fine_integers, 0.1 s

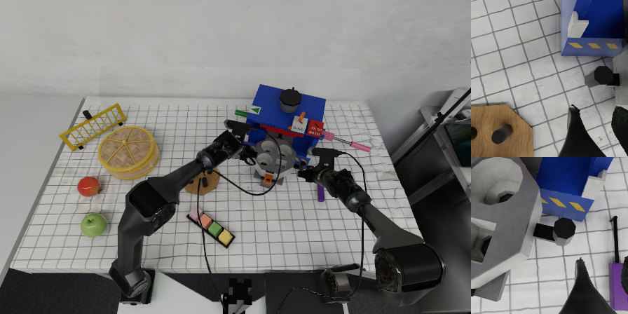R 340 -273 139, 59 -3 -81, -6 -100 -1, 32. L 413 -9 157, 48 -14 -86, -29 -96 0, 32. Camera -104 22 910, 55 -2 -84, 0 -100 2
33960,-27330,13905,29770,-932,9761,3231,41290,-856,15698,29298,-4375,7966,3167

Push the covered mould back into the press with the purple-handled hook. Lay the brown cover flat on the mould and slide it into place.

30134,-31142,10732,29170,-1303,11289,3232,35540,4706,16916,29486,-3738,8068,3219
